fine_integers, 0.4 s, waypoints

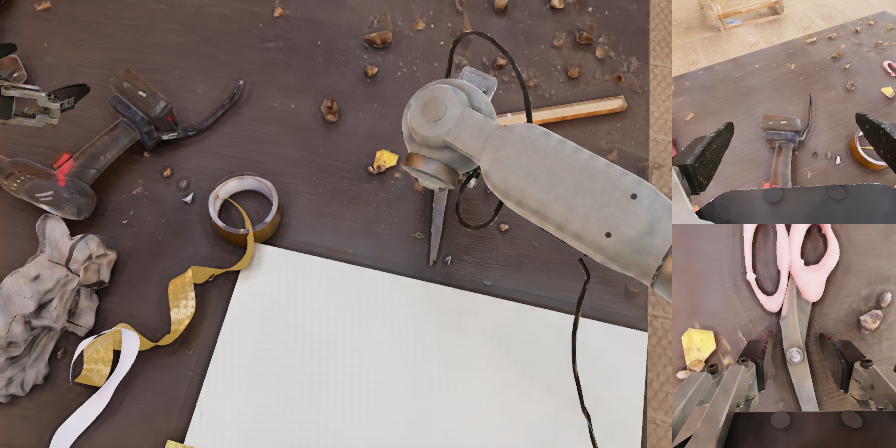R 633 0 18, 33 -9 -94, -24 -97 0, 44. L 541 464 262, 76 -29 -58, -36 -93 0, 100. Camera 100 58 922, 43 8 -90, 19 -98 0
63332,8,1777,30280,-3717,5272,4382,54142,46377,26186,26108,-4812,13386,10040

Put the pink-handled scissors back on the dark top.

61945,-937,7621,30260,-3774,5369,8479,54142,46377,26186,26108,-4812,13386,10040
